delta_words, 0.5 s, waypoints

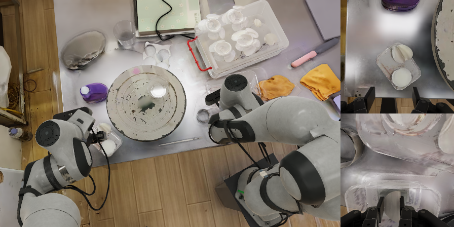R 233 1270 243, 10 97 -20, 89 0 46, 28. L -281 1171 172, 10 99 9, 97 -12 23, 65. Camera 1302, 0 97 23, 100 0 0

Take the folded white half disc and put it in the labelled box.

R down 2 away 5 cw 1 close 2 L right 19 down 64 near 8 tipaway 2 cw 7 tipleft 6 close 1
